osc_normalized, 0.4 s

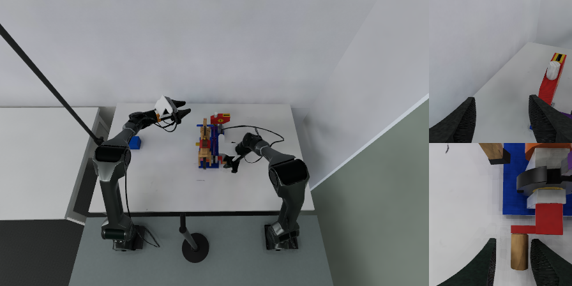R 312 -105 39, -2 42 -91, 100 1 -2, 33. L 525 88 182, 51 -83 -23, -85 -53 -1, 50. Camera -120 -36 980, 50 -1 -87, 0 -100 1

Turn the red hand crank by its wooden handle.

[-0.002, 0.000, -0.002, 0.000, 0.000, 0.000, 0.32, 0.000, 0.000, 0.000, 0.000, 0.000, 0.000, -0.06]
